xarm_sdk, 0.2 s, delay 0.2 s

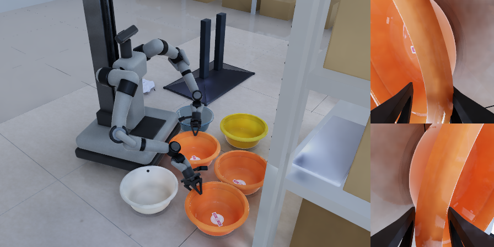R 489 -311 100, 59 -31 -75, 66 -34 67, 37. L 327 138 108, 17 -65 -74, -20 71 -67, 38. Camera 830 -1457 1333, -28 78 -56, 94 34 0
right.set_servo_cartesian([489.3, -311.0, 99.8, 138.3, 0.3, 62.6])
right.set_gripper_position(354)
left.set_servo_cartesian([327.2, 138.2, 108.0, -137.6, -0.2, -164.8])
left.set_gripper_position(357)

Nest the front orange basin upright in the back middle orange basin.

right.set_servo_cartesian([489.5, -310.6, 99.8, 138.3, 0.2, 62.6])
right.set_gripper_position(0)
left.set_servo_cartesian([326.8, 138.4, 107.4, -137.7, -0.3, -164.8])
left.set_gripper_position(0)
